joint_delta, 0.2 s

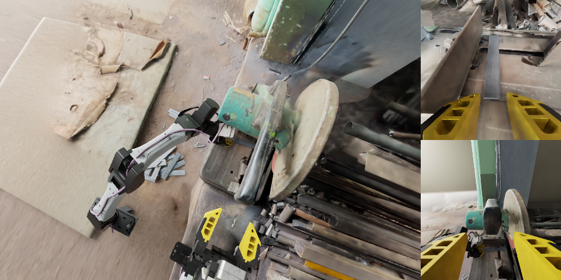R joints -1 41 67 -24 -2 0, 257 -202 596, 100 0 2, 0 -100 -1, 62. L joints -21 144 122 -29 48 42, 515 -131 230, 13 -84 -52, -99 -15 0, 34. Camera 302 -130 981, 22 10 -97, 42 -91 0

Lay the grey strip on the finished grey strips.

R500500500500500500501 L488543586445517509499
